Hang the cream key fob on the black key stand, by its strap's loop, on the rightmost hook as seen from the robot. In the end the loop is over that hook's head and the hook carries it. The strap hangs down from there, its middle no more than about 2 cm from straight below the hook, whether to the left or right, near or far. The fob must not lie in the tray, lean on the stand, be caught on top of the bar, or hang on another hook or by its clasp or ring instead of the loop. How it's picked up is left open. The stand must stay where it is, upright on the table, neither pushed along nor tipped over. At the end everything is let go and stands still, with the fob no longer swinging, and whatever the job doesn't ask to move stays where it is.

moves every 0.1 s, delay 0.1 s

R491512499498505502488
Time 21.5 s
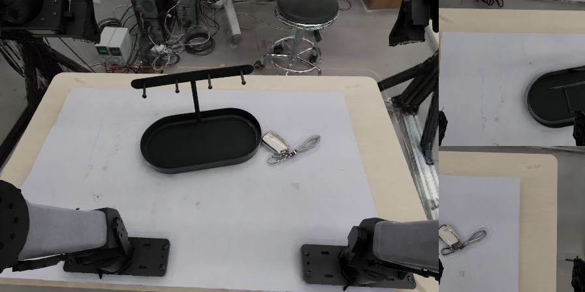C559 R578569338502588548600500495094 L441569344502588547600501495094

R482524498496509504488
R477531497495512506493
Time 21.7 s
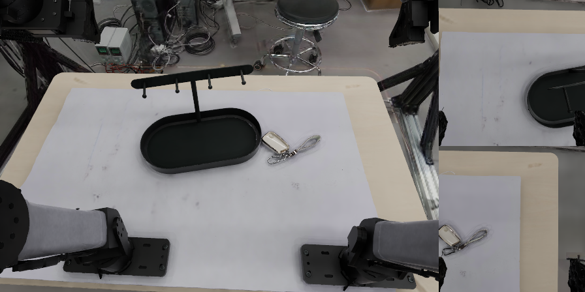C559 R576574338501590544600503493083 L441569344502588547600501495094

R477529496497516506489
R480526497499520505489
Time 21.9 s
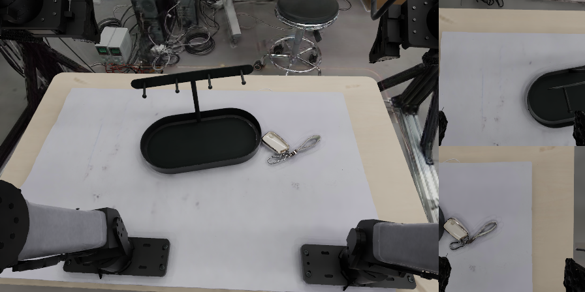C559 R571580337499592539599506489078 L441569344502588547600501495094

R487516499501517503494
R488517500500518504490
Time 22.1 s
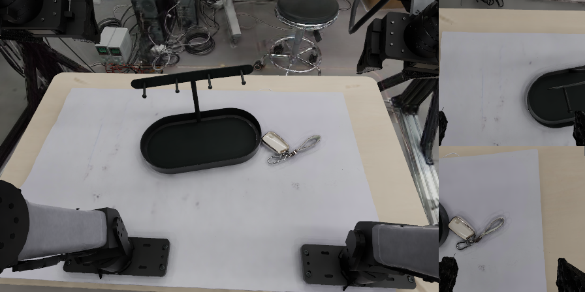C559 R567585335499593536598508482073 L441569344502588547600501495094

R488520501499519504490
R483529498497520505485
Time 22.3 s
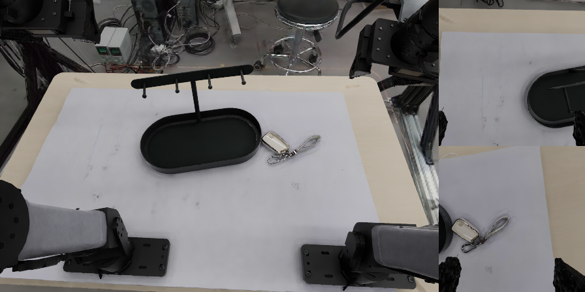C559 R565589336500594535596510475064 L441569344502588547600501495094

R482531498496522506490
R483532499497524507484
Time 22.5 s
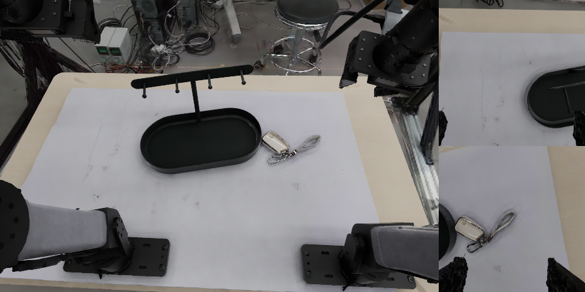C559 R561595335499595531594511467054 L441569344502588547600501495094

R484532500497524507488
R485534500495525507483
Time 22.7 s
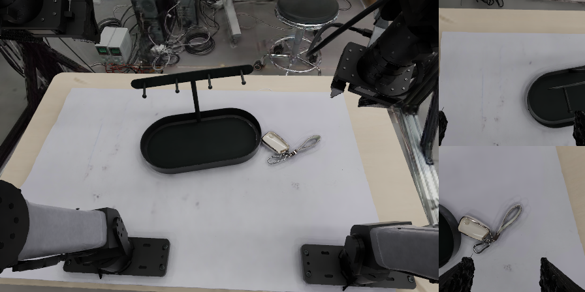C559 R558600334499596528589514457043 L441569344502588547600501495094

R485535501494525507489
R486538502493526508494
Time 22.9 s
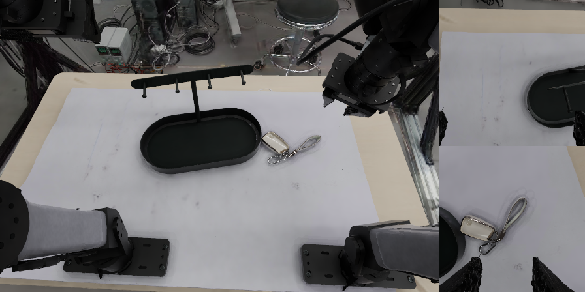C559 R555605333498597525584515448033 L441569344502588547600501495094

R486540501492526509500
R490528501495520507500
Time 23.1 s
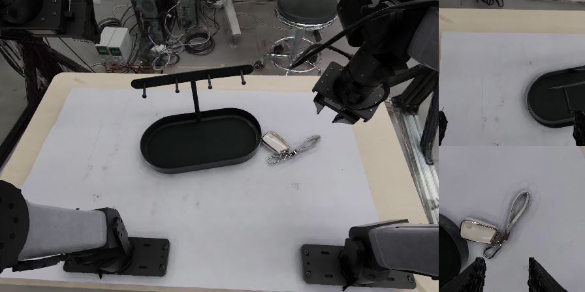C559 R554612333498598521576515437033 L441569344502588547600501495094

R490524501495518508500
R490522500496517508500
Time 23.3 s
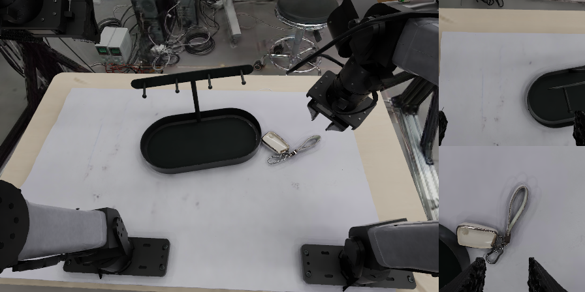C559 R553616334497598520570516430033 L441569344502588547600501495094

R490525498494516508500
R492519497494512506500
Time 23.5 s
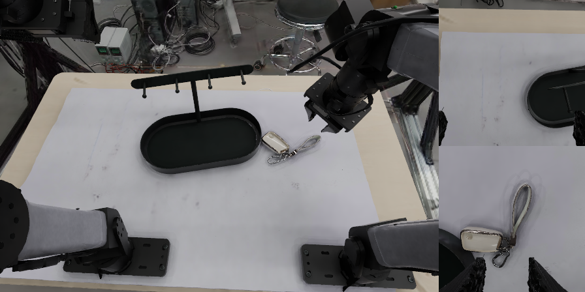C559 R552619334495598518564517425033 L441569344502588547600501495094

R493516498496508505500
R495514498497505503500
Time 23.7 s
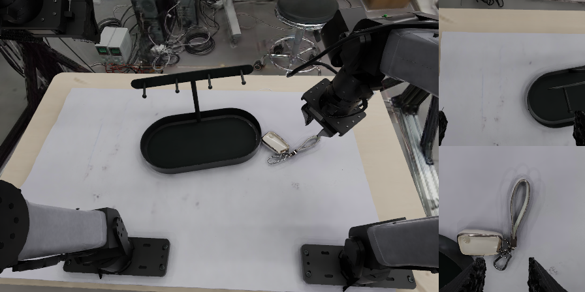C559 R551621334494598517560517422033 L441569344502588547600501495094

R496516495497504503500
R496515495496503502500
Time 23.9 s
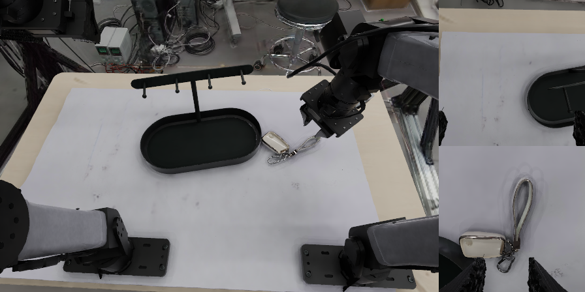C559 R551623334493598517558518421033 L441569344502588547600501495094

R496514495497503502500
R497513496497503502500
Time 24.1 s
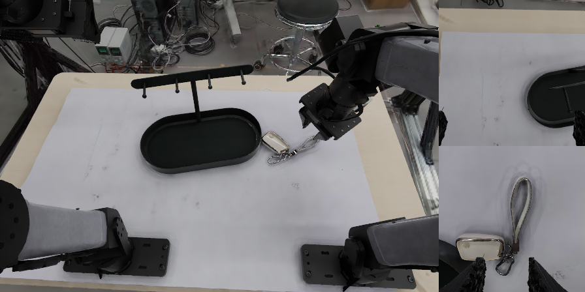C559 R550625334493598517557518420033 L441569344502588547600501495094

R497514495497503502500
R497512495496502502500
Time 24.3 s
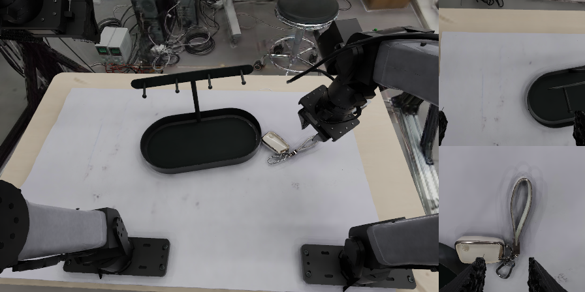C559 R550626334492598517556518419033 L441569344502588547600501495094

R497509495496502501500
R498506495497501501500
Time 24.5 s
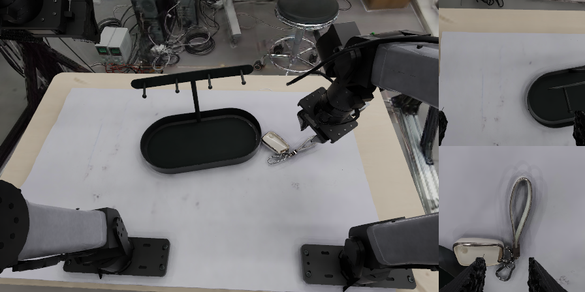C559 R550627334492598516556518419033 L441569344502588547600501495094

R498505494497501501500
R498505494497501501500
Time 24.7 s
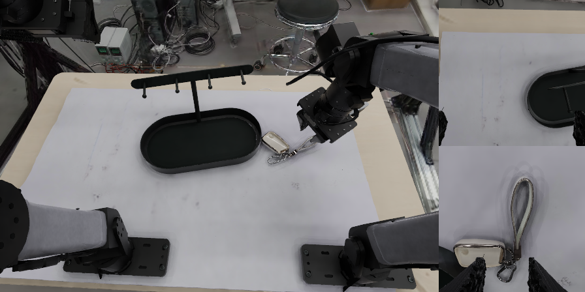C559 R550628335492598517555518419033 L441569344502588547600501495094

R498504493496501500500
R498504494497501500500
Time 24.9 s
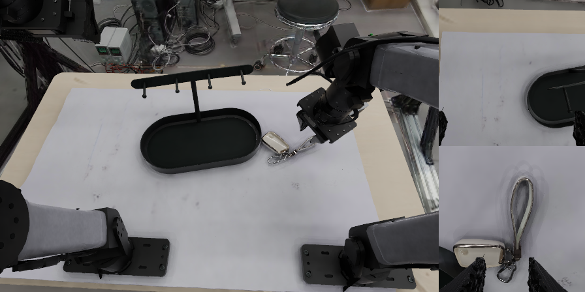C559 R550628334492598516555518418033 L441569344502588547600501495094

R499503495
R499502496
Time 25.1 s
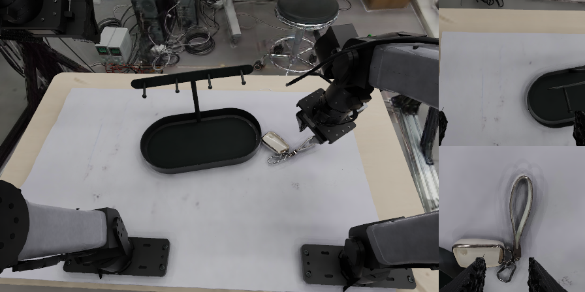C559 R549628334492598516554518418033 L441569344502588547600501495094

R500501497
R500501498
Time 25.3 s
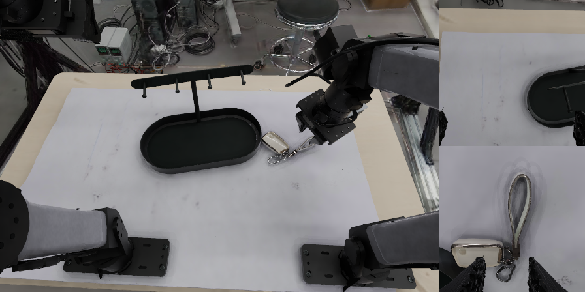C559 R549628334492598515554518418033 L441569344502588547600501495094

R500501498
R500501498
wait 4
R500510497
R499518496499501500500
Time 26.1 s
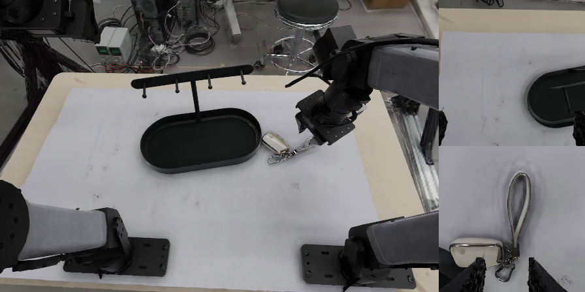C559 R549629333492599514554517418033 L441569344502588547600501495094

R499521497
R498516505503502501500
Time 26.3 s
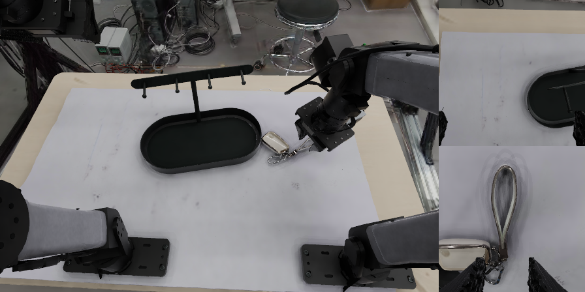C559 R550634329493599509554512417033 L441569344502588547600501495094

R497510512505501501500
R496508514506501501500
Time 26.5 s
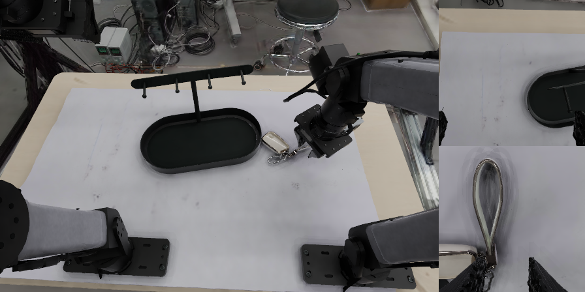C559 R550636329493599510554512416033 L441569344502588547600501495094

R496508514505501501500
R497505512505501501500
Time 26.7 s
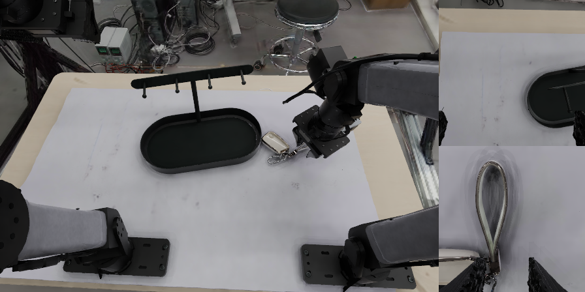C559 R549638330492599511554513417033 L441569344502588547600501495094

R498505511504500501500
R498505510504500501500
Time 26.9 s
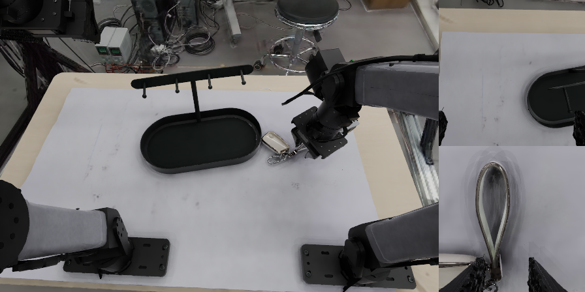C559 R549639331492599511553513416033 L441569344502588547600501495094

R498504509504500501500
R498505509504500501500
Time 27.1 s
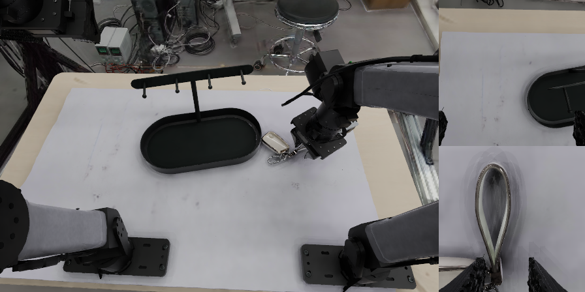C559 R549640331492599511553513416033 L441569344502588547600501495094

R498505510504500501500
R498504509503500501500
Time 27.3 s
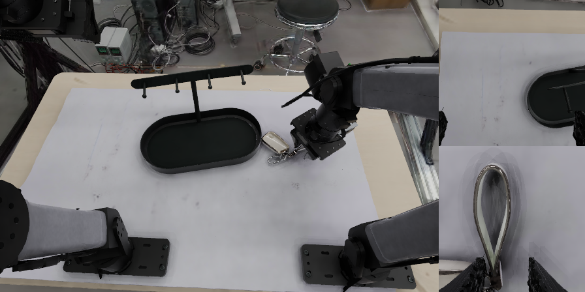C559 R549641331492599511553513416033 L441569344502588547600501495094

R498502509503500500500
R498499508504500501500
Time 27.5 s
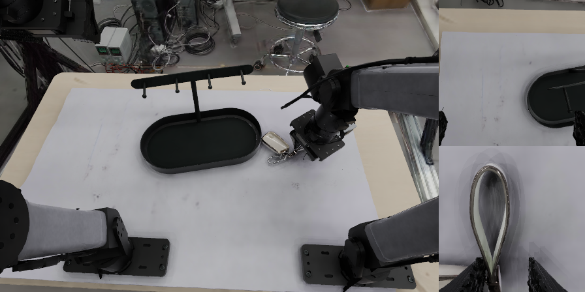C559 R549642331492599511553513416033 L441569344502588547600501495094

R498498508504500501500
R499498508504500500500
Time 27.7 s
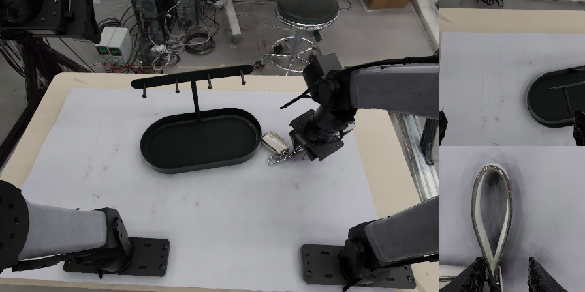C559 R549642331492599511553514416033 L441569344502588547600501495094

R499498508504500500500
R499498507503500500500
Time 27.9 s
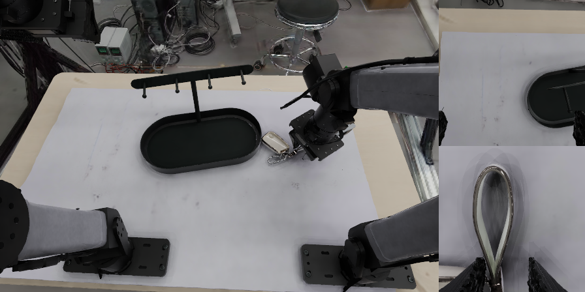C559 R549642332492599512553514417033 L441569344502588547600501495094

R500498505
R500499503
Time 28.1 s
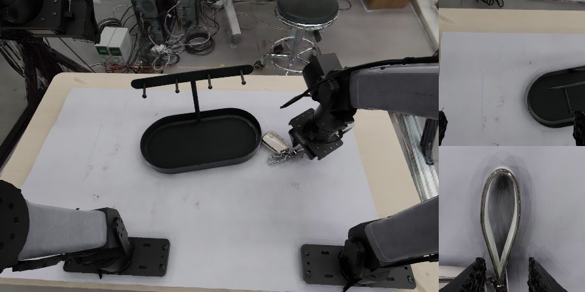C559 R548642332492599513553515417033 L441569344502588547600501495094

R501499502
hold
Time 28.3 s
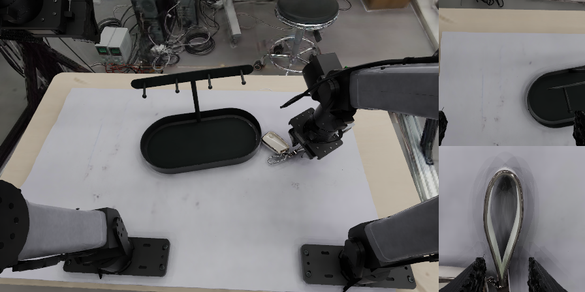C559 R548642333492599514553516417033 L441569344502588547600501495094

hold
hold
R501499501500500500467
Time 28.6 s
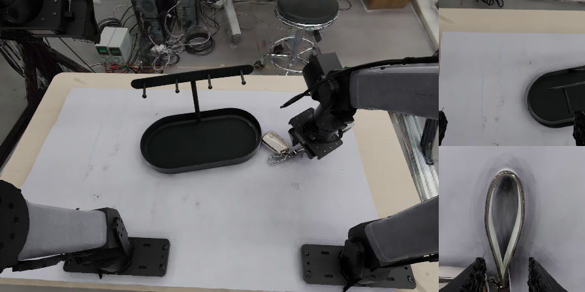C559 R548642333492599514553516417033 L441569344502588547600501495094

R501499501500500500467
R501499501500500500487
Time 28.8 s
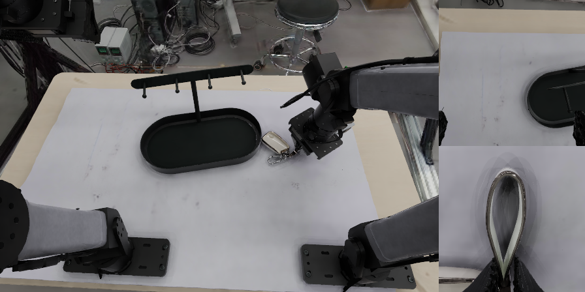C559 R548642333492599514553516417010 L441569344502588547600501495094

R501499501500500500491
R501499501500500500491
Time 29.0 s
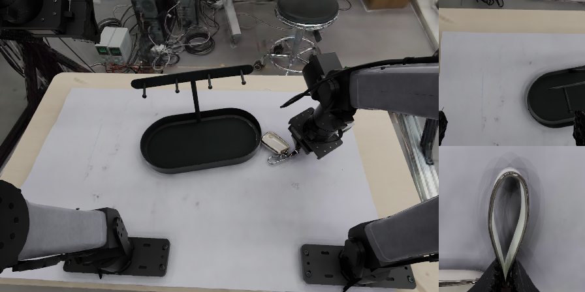C559 R548642333492599514553516417010 L441569344502588547600501495094

R500499501500500500491
R499487501
R499476501
